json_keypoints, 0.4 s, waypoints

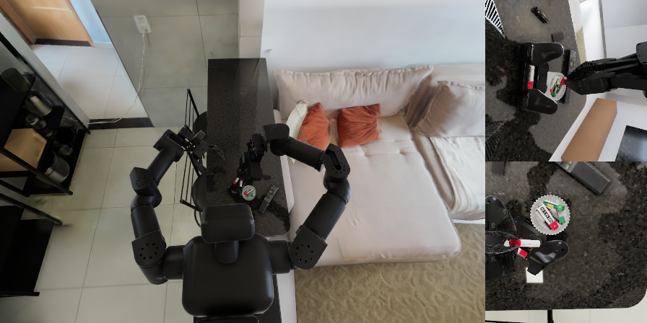R 403 -70 103, -12 25 -96, 1 97 25, 9. L 463 32 81, -52 -71 -47, -83 54 10, 95. Camera -116 -37 1217, 48 -3 -88, -6 -100 0
{"right": {"points": [417.4, -99.8, 218.9, 403.2, -84.6, 99.8, 403.5, -56.0, 107.1]}, "left": {"points": [526.0, 116.9, 137.5, 415.4, 62.8, 87.2, 510.8, 0.3, 75.5]}}

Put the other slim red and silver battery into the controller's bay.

{"right": {"points": [446.7, -89.7, 217.0, 413.7, -74.2, 102.2, 418.9, -55.1, 105.1]}, "left": {"points": [525.8, 117.0, 137.5, 415.3, 62.8, 87.2, 510.7, 0.4, 75.4]}}
